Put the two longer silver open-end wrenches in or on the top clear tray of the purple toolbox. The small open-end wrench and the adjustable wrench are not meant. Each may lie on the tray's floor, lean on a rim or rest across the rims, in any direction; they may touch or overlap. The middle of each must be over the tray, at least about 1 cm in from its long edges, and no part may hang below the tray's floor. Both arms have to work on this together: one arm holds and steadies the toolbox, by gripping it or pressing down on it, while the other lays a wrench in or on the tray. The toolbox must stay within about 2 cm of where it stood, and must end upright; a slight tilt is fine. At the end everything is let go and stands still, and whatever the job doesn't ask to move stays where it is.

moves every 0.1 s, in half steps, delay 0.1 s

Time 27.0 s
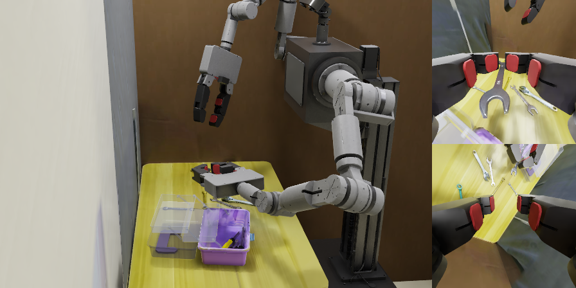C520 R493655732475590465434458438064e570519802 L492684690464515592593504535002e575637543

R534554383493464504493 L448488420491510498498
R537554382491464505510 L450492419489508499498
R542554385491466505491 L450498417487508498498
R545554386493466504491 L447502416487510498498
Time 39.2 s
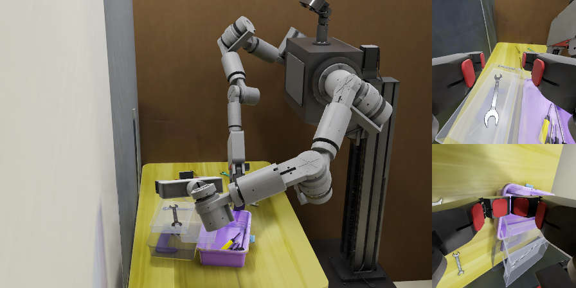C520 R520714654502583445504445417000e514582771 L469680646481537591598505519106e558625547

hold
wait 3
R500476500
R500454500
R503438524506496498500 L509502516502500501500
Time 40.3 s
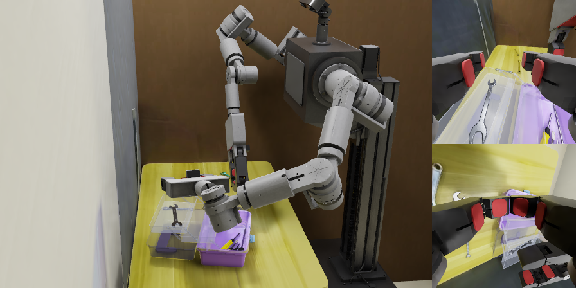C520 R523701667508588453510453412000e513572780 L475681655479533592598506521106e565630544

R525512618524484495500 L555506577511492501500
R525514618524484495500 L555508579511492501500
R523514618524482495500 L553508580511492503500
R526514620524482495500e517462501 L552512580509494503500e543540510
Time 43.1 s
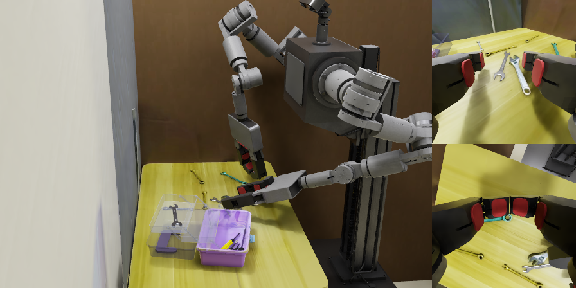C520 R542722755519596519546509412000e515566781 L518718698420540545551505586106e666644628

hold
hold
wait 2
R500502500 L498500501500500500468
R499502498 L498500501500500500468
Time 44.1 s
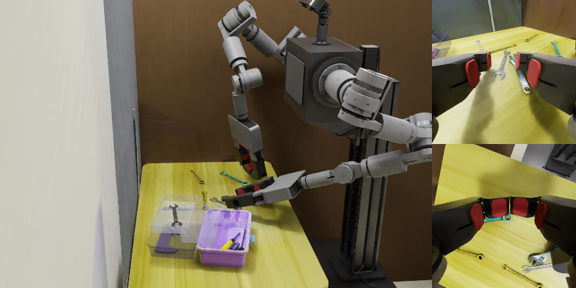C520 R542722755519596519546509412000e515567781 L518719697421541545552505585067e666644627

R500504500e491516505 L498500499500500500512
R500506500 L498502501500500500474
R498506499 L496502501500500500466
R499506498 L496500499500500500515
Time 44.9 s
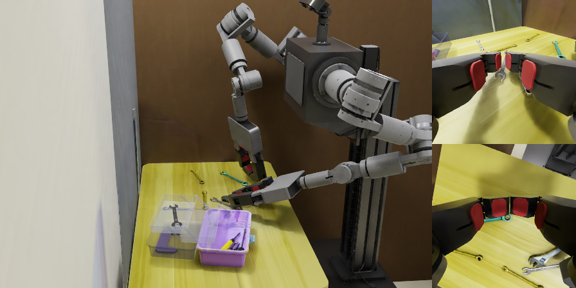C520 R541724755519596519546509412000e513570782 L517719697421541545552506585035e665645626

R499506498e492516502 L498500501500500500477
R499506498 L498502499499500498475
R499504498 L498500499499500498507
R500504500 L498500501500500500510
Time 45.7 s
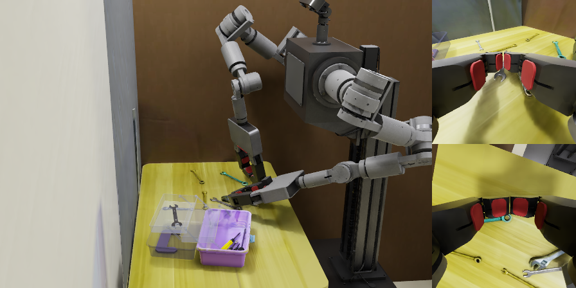C520 R541726754519596520546509412000e512572782 L517719698421542545552506585008e664646626

R500504500 L496500501499500498513
R500504500 L496502501500500500512
R499506498 L496500499500500500511
R499506498 L498498501499500498513
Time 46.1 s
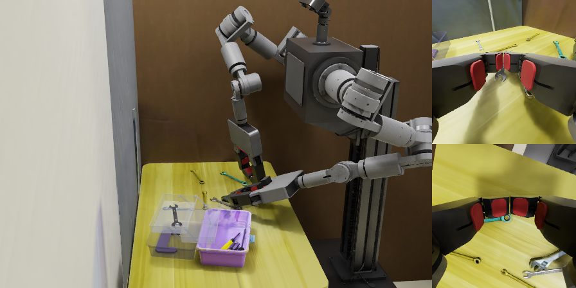C520 R541727754519596520546509412000e512573781 L516719698421542545552506585008e664647626

R499506498 L498500501499500498513
R500506500 L498502501500500500512
L498500499500500500513
L500500500500500500512
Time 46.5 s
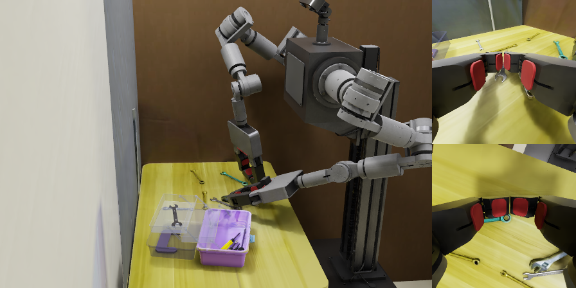C520 R541728754519596519546509412000e512574781 L516719698422542545552506585009e663648625

R499502498 L498500501500500500512
R499504498 L500500500500500500513
L500500500500500500512
R500504500 L500500500500500500513
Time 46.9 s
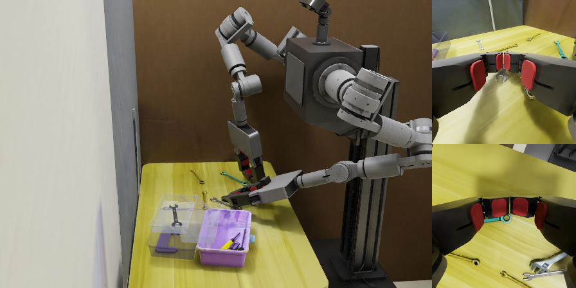C520 R541728754519596520546509412000e512574781 L515719697421542545552506585008e663648625

Re497510503 L500502500500500500513
L500500500500500500512
R501504502 L500500500500500500512
L500500500500500500512
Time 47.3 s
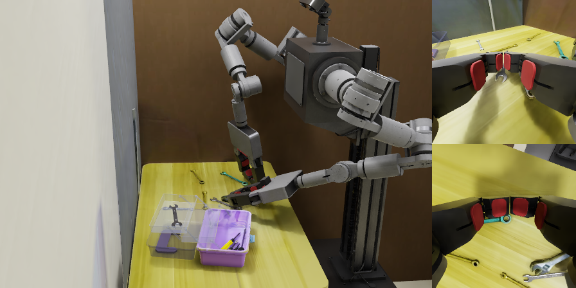C520 R541729754519596520546509412000e512575781 L515719698422542545552506585008e663648625

L500500500500500500513
R500504500 L500500500500500500513e497506490
R500504500 L500500500500500500512e497506490
L500500500498500501513
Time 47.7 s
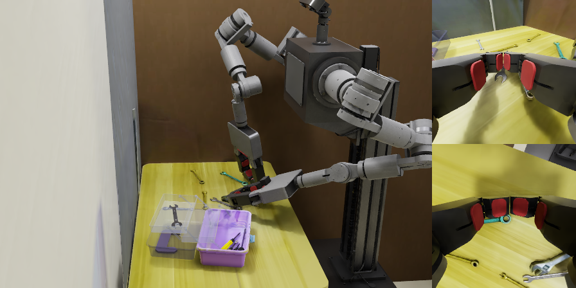C520 R541730754519596520546509412000e512575781 L515719698421543545551504586008e663648625

R500504500 L500500500500500500512
R500504500 L500500500500500500513
R500504500 L500500500500500500512
L500500500500500500512
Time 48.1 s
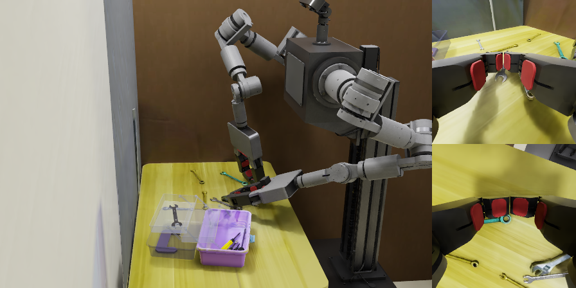C520 R541730754519596520546509412000e512576781 L515719697421543545551504586008e663648624

R500500500 L500500500500500500513
L500500500500500500513
L500500500500500500513
L500500500500500500512
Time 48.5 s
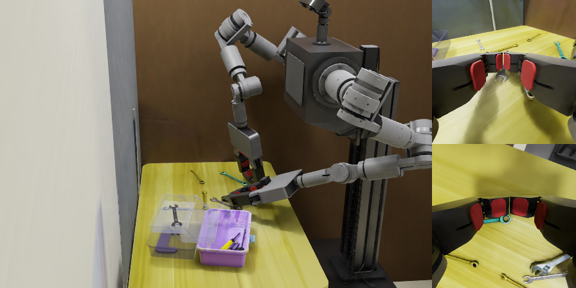C520 R541730754519596519546509412000e512576781 L515719697421543545551505586008e663648624

L500500500500500500512
R494498495 L500502500500500500512
R488498493 L500504500500500500513
R480498489 L500506500500500500513
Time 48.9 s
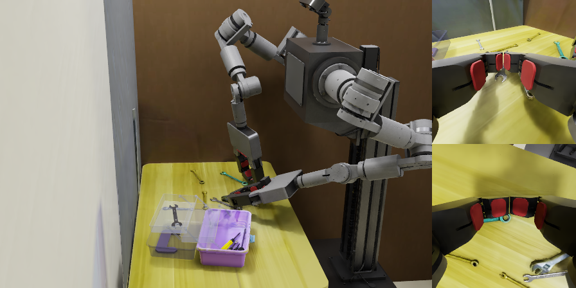C520 R540730753519596519546509411000e511576781 L516720698422543545552505586008e663648624

R475498487 L500506500500500500512
R471500486 L500506500500500500513
R468500485 L500506500500500500512
R475500487 L500504500500500500512
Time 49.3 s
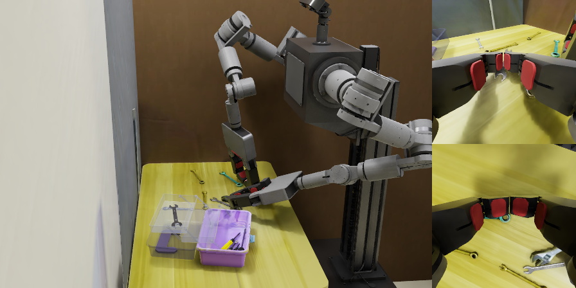C520 R533730750518596519546508412000e511578781 L516721698422543545552505585008e663648625

R483500491 L500506500500500500513
R495492497 L501506502500500500512
R507484504 L500506500500500500512
R515448508 L500506500500500500513
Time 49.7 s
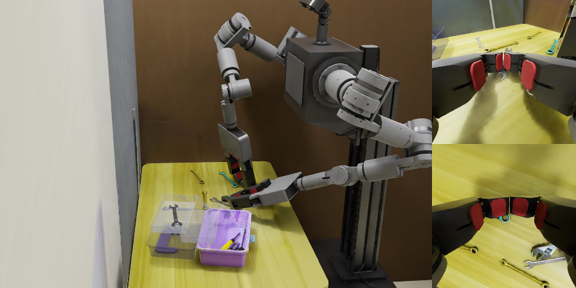C520 R531729749519596519546509412000e511578780 L516722698422543545552505586008e663648626

R514412506 L500506500498500501512
R507444504e515448508 L500502500498500501515
R501486502e510480497 L500500500500500500515
L500500500500500500515
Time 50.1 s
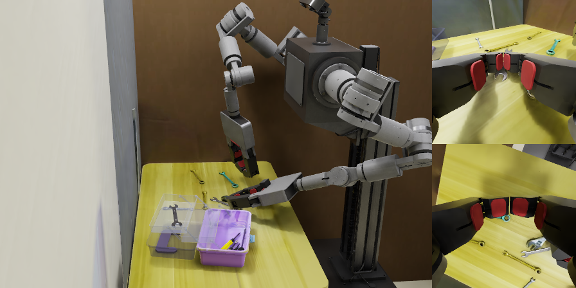C520 R533717750519596519546509411000e513569783 L515722698421542545552505585009e662648627

L500500500500500500515
L500500500500500500515
L500500500500500500515
L500500500500500500515
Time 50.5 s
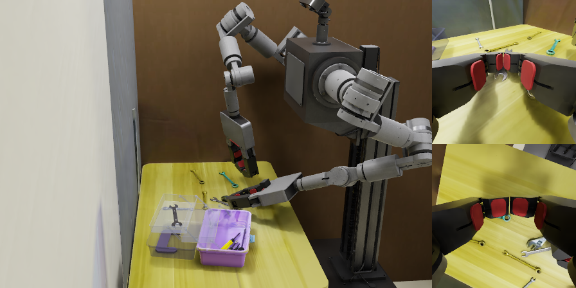C520 R533717750518596519546509411000e513569783 L515722698421542545552505585009e662648627

L500500500500500500515
L500500500500500500515
L500500500500500500515
L500500500500500500515
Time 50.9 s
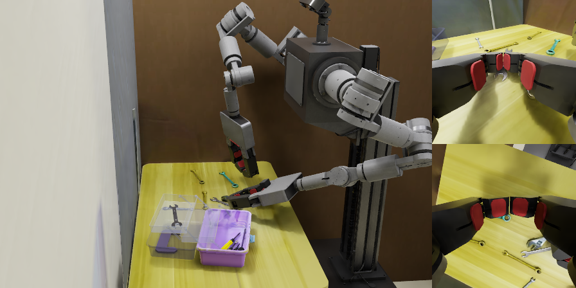C520 R533717750518596519546509412000e513569783 L515722698421542545552505585008e662648627

L500500500500500500515
L500500500500500500515
L500500500500500500515
L500500500500500500515
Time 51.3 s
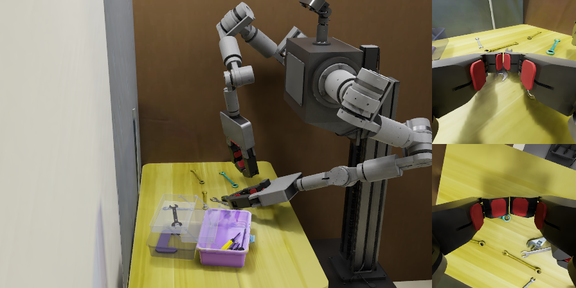C520 R533717750518596519546509412000e513569783 L515722698421542545552505585008e662648627

L500500500500500500515
L500500500500500500515
L500500500500500500515
L500500500500500500515
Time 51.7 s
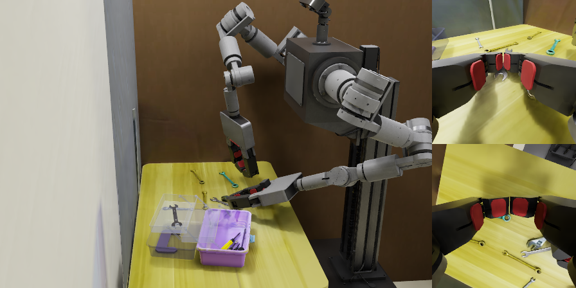C520 R533717750518596519546509412000e513569783 L515722698421542545552505585009e662648627

L500500500500500500515
L500500500500500500515
L500500500500500500515
L500500500500500500515
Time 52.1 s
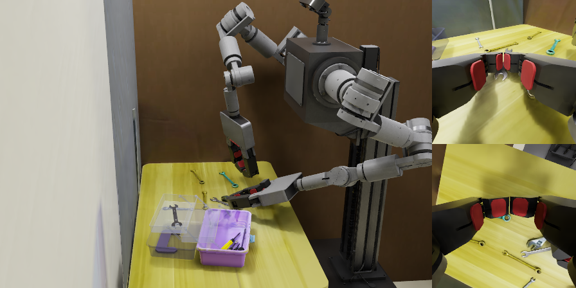C520 R533717750518596519546509412000e513569783 L515722698421542545552505585008e663648627

L500500500500500500515
L500500500500500500515
L500500500500500500515
L500500500500500500515
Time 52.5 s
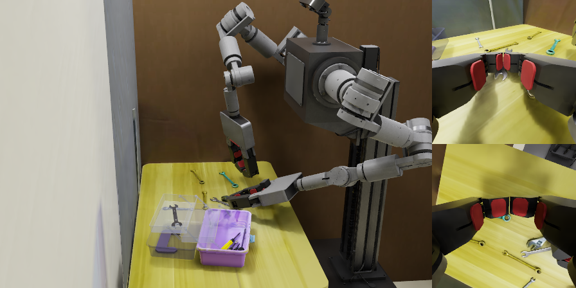C520 R533717750518596519546509412000e513569783 L515722698421542545552505585008e663648627

L500500500500500500515
L500500500500500500515
L500500500500500500515
L500500500500500500515
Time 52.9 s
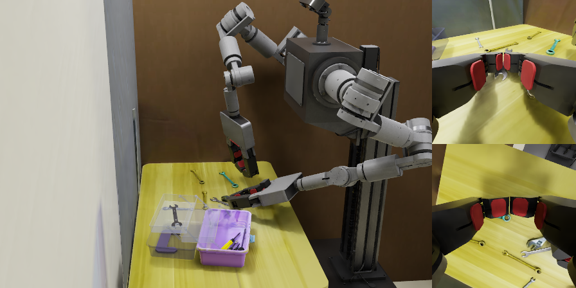C520 R533717750519596519546509412000e513569783 L515722698421542545552505585009e663648627

L500500500500500500515
L500500500500500500515
L500500500500500500515
L500500500500500500515
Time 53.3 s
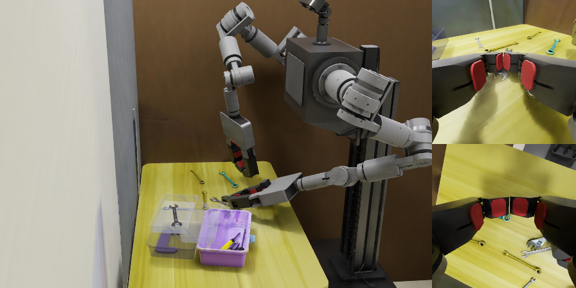C520 R533717750519596519546509412000e513569783 L515722698421542545552505585008e663648627

L500500500500500500515
L500500500500500500515
L500500500500500500515
L500500500500500500515
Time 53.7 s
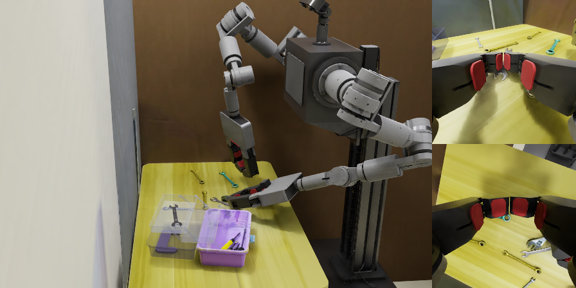C520 R533717750519596519546509412000e513569783 L515722698421542545552505585008e663648627

L500500500500500500515
L500500500500500500515
L500500500500500500515
L500500500500500500515
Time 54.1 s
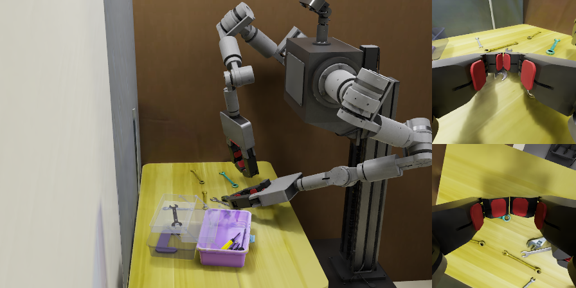C520 R533717750519596519546509412000e513569783 L515722698421542545552505585008e663648627

L500500500500500500515
L500500500500500500515
L500500500500500500515
L500500500500500500515
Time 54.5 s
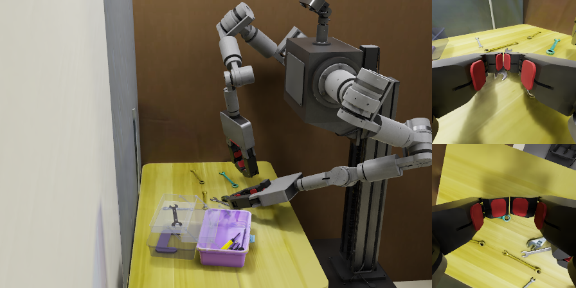C520 R533717750519596519546509412000e513569783 L515722698421542545552505585008e663648627

L500500500500500500515
L500500500500500500515
L500502500500500500522
L500504500500500500522
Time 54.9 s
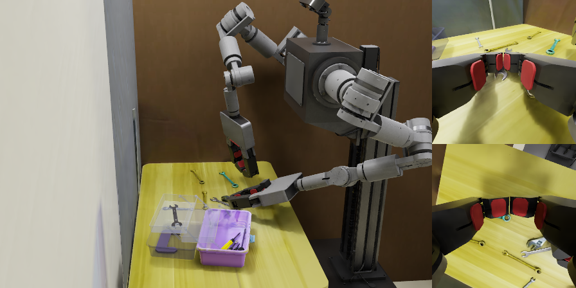C520 R533717750519596519546509412000e513569783 L516722698421542545552505585018e663648627

L500504500500500500510
L500504500
hold
L500502500500500500510
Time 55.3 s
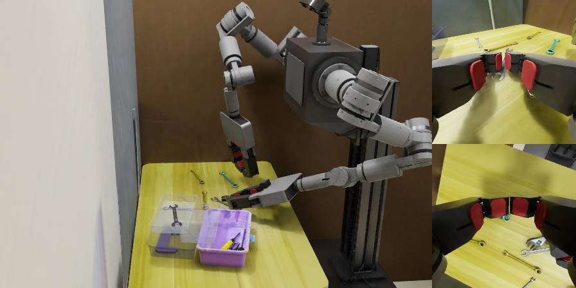C520 R533717750519596519546509412000e513569783 L515722698421542545552505585015e662648628

L499502498500500500517
hold
hold
L500498500500500500507
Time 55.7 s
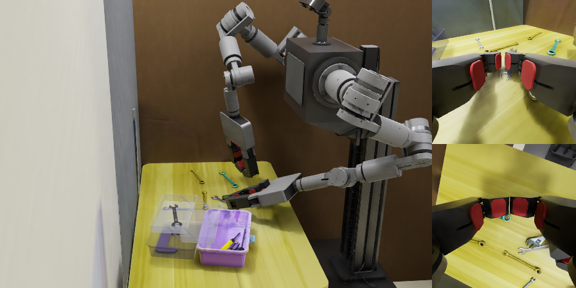C520 R533717750519596519546509412000e513569783 L514722698421541545552505586015e662648628

L502500499500500500518
hold
hold
L500500500500500500506
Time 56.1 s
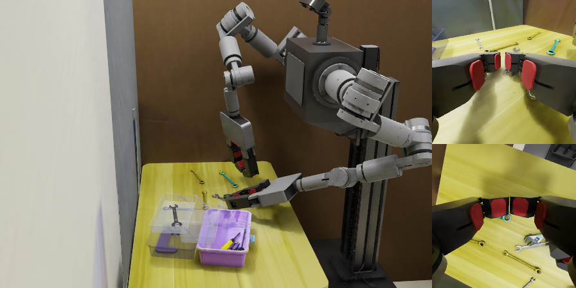C520 R533717750519596519546509412000e513569783 L515722698421541545552505585015e662648628

L500502500500500500517
L500500500500500500507
hold
hold
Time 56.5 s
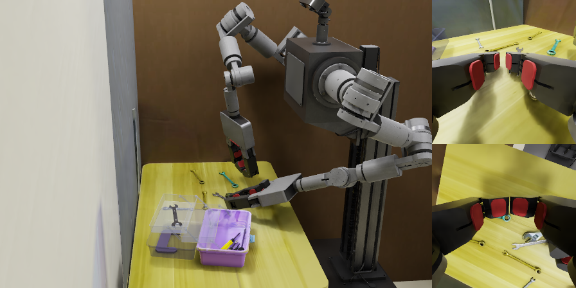C520 R533717750519596519546509412000e513569783 L514722698421542545551505586018e662648628

L500500500500500500512
L500500500500500500518
L500500500500500500507
hold
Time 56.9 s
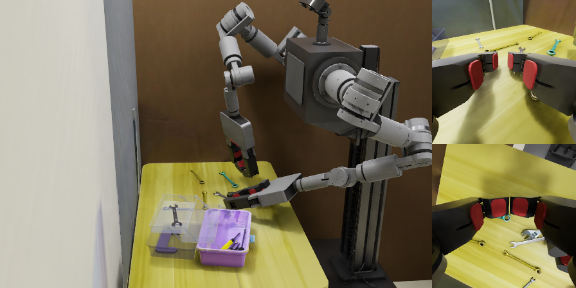C520 R533717750519596519546509412000e513569783 L515722698421542545551505586032e662648628

hold
L500500500500500500505
L500500500500500500513
L500500500500500500517
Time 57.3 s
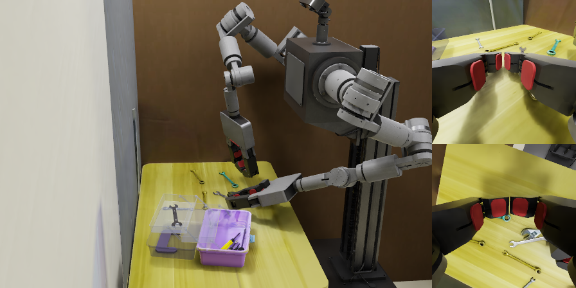C520 R533717750519596519546509412000e513569783 L514722698421542545551505586023e662648628

L500500500500500500506
hold
hold
L500500500500500500506
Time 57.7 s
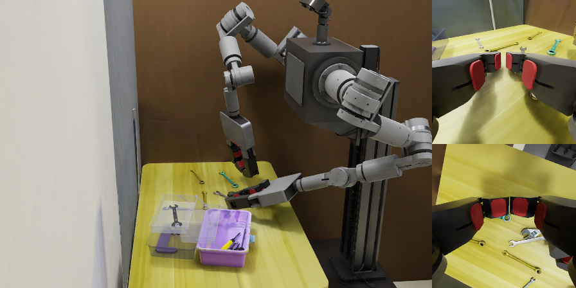C520 R533717750519596519546509412000e513569783 L515722698421542545551505586016e662648628

L500500500500500500513
L500500500500500500517
L500500500500500500507
hold
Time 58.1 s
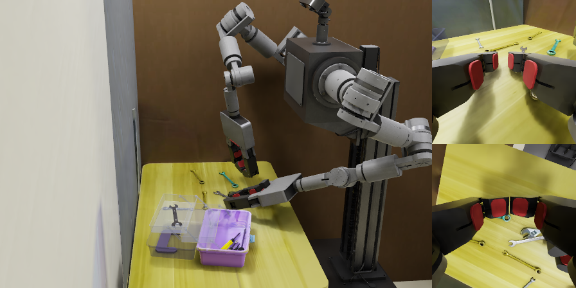C520 R533717750519596519546509412000e513569783 L515722698421542545551505586032e662648628

hold
L500500500500500500505
L500500500500500500513
L500500500500500500517
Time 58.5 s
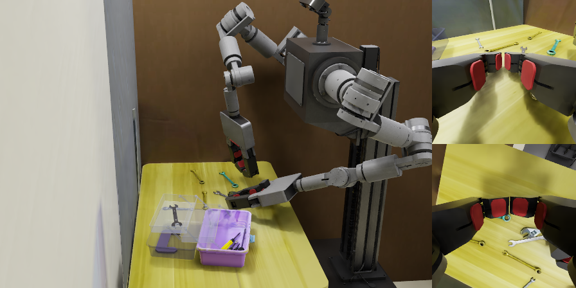C520 R533717750519596519546509412000e513569783 L515722698421542545552505586024e662648628

L500500500500500500506
hold
hold
L500500500500500500505
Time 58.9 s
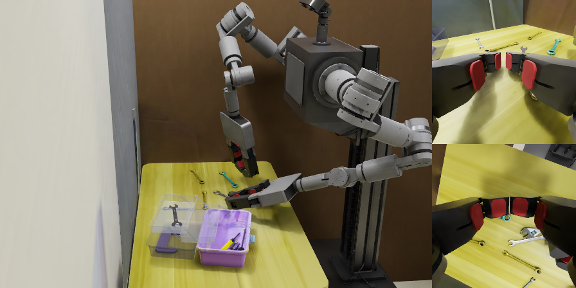C520 R533717750519596519546509412000e513569783 L515722698421542545552505586016e662648628

L500500500500500500513
L500500500500500500517
L500500500500500500508
hold
